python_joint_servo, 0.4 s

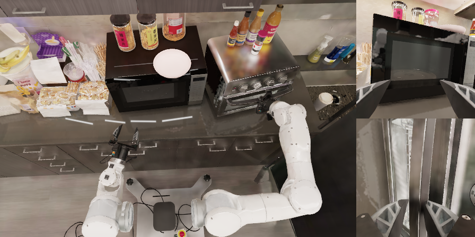R joints -129 4 137 -84 0 -14 52, 523 -498 212, 71 8 -70, 69 16 71, 20. L joints 122 -78 -95 -130 -20 2 -13, 427 177 145, 95 -27 14, -28 -96 8, 78. Camera -48 -46 1143, 46 -3 -89, -4 -100 1
right.servo_j([-2.258, 0.075, 2.397, -1.460, 0.006, -0.245, 0.901])
right.gripper.move(0.020)
left.servo_j([2.122, -1.357, -1.666, -2.261, -0.353, 0.031, -0.222])
left.gripper.move(0.078)

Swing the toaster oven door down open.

right.servo_j([-2.212, -0.159, 2.439, -1.605, -0.130, -0.270, 0.932])
right.gripper.move(0.014)
left.servo_j([2.069, -1.308, -1.651, -2.298, -0.288, 0.125, -0.207])
left.gripper.move(0.037)
